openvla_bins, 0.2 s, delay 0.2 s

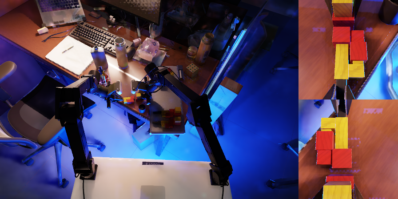R -56 -15 1022, -59 46 66, -10 -86 51, 28. L -164 -4 1021, 71 30 64, 10 85 -52, 11. Camera 897, 1 -51 -86

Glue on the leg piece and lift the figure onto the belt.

128 128 128 128 128 128 46 131 128 128 128 127 128 0
